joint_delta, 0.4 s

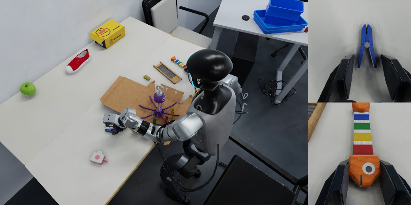R joints -1 -37 -20 3 34 28 11, 294 -362 12, 85 -12 -50, -14 -99 1, 34. L joints -43 8 30 3 -52 77 71, 337 237 13, 42 31 -85, 59 -81 -1, 37. Camera -145 516 958, 37 -46 -81, -78 -63 0

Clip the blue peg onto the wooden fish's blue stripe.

R521478473409532569482486 L500500500500500500500467
